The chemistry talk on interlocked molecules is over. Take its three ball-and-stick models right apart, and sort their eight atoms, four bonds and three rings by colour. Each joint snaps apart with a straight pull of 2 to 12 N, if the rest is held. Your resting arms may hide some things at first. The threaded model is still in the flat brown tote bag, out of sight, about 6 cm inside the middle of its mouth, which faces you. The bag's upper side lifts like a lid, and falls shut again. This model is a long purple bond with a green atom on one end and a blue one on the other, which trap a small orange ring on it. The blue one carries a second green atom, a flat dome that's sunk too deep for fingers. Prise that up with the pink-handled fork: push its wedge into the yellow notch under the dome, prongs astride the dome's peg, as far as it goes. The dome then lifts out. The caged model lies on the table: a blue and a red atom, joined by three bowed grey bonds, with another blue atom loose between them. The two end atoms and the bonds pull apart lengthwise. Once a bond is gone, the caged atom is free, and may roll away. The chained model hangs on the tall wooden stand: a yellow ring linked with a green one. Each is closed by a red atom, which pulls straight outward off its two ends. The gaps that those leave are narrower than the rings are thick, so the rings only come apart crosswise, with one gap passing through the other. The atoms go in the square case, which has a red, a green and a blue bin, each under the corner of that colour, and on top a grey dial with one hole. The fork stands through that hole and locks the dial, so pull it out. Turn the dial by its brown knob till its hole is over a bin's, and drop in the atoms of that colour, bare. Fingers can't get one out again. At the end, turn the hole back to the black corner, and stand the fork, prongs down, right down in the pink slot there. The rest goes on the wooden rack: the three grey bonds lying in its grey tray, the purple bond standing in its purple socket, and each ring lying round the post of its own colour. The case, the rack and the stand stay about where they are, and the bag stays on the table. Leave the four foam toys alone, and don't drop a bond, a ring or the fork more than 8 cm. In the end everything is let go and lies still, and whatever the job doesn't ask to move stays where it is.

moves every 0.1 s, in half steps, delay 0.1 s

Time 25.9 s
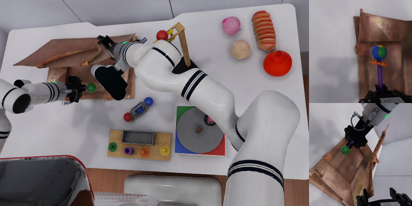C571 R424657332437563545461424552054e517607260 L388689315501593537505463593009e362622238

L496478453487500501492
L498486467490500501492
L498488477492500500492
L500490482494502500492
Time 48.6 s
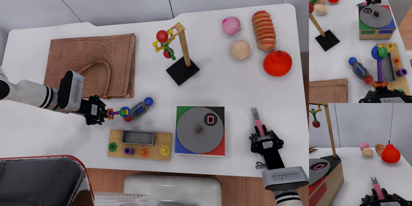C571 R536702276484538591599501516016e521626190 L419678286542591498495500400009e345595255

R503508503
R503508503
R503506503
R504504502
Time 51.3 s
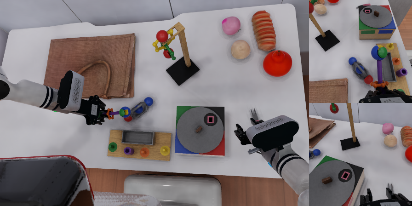C571 R522685277473580554592505539037e552600184 L419678286542591498495500400009e345595255

R449482503470478478500
R443482502472478477500
R435480502474478477500
R428480503476480479500
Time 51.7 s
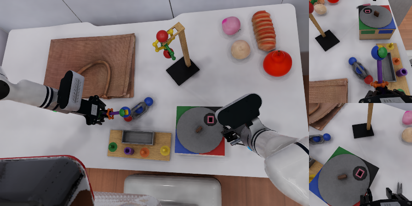C571 R512682275480593530586502550037e556604205 L419678286542591498495500400009e345595255

R430482503477480480500
R436484503483482483500
R448488501485486486500
R467492502491492492500
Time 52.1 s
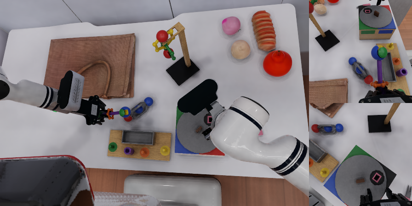C571 R501680274490599513580500559037e549608231 L419678286542591498495500400009e345595255

R474492501492494494500
R476494497492494494500
R472494498492492494500
R477496499493494495500
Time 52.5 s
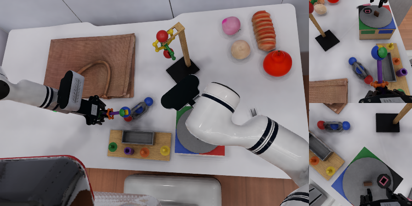C571 R496679274494600507578500562037e543609241 L419678286542591498495500400009e345595255

R482496500495496497500
R485498498495498497500
R485498498496496496500
R485498498496496496500
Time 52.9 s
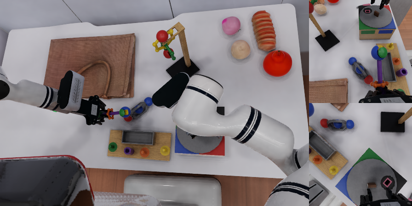C571 R493678273498600503577500564037e539608247 L419678286542591498495500400009e345595255

R486496499495496497500
R490498501
R494498500
hold
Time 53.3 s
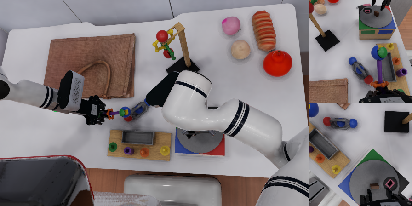C571 R491678273500600500575500566037e535608250 L419678286542591498495500400009e345595255

hold
R497514500
R496526501
R499528499
R499522499
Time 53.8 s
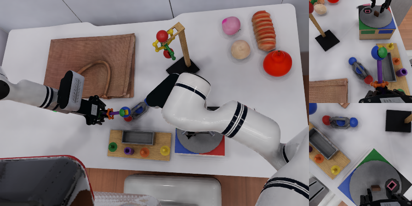C571 R490681273500600500575500567037e535609249 L419678286542591498495500400009e345595255

R499520499
R499518499
R499514499
R499514499
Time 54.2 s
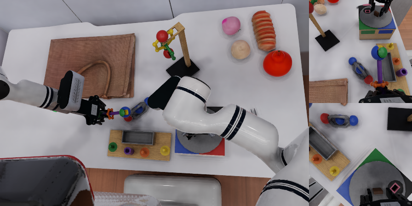C571 R490685273500600500575500566037e535611248 L419678286542591498495500400009e345595255

R500514500
R500508500500500500462
R500502500500502500462
R499502499500500500475
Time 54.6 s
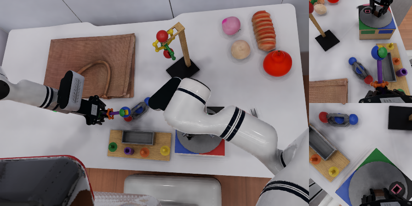C571 R490686273500600500575500566023e534611247 L419678286542591498495500400009e345595255

R499502499500500500479
R499502499500500500479
R499502499500500500479
R500502500500464500490
R501502499500428500490
R501500499500418500490
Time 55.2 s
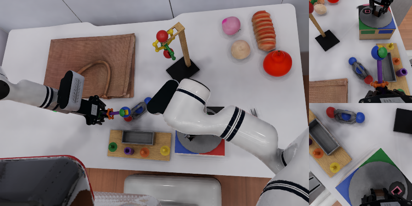C571 R490686273500600500567500574022e535611248 L419678286542591498495500400009e345595255

R501500499500418500490
R501500499500416500490
R500502500500416500490
R500500500500418500490
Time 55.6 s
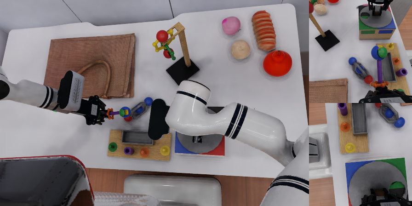C571 R490686273500600500503499600022e538605251 L419678286542591498495500400009e345595255

R500500500500418500490
R500500500499416501490
R500500500499416501490
R500500500500456500517
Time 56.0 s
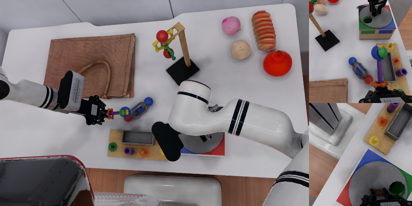C571 R491686273500600500450500586022e540600253 L419678286542591498495500400009e345595255

R500500500500490500517
R499500499500500500514
hold
hold
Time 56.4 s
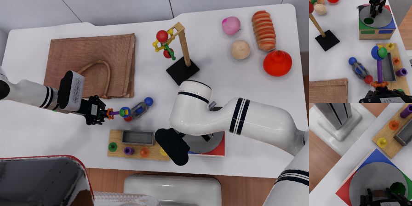C571 R491687273500600500434500575037e540598254 L419678286542591498495500400009e345595255

hold
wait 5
R491464502498502507500
R480426505498504515500
R467436511499506525500
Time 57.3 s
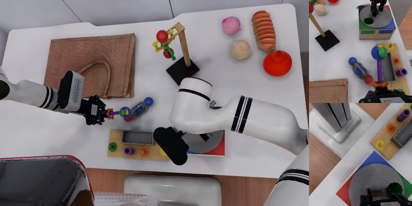C571 R489684272498600499435499576037e541597254 L419678286542591498495500400009e345595255

R458468510495508531500
R451482509494512535500
R450484510494514538500
R451484509494514538500
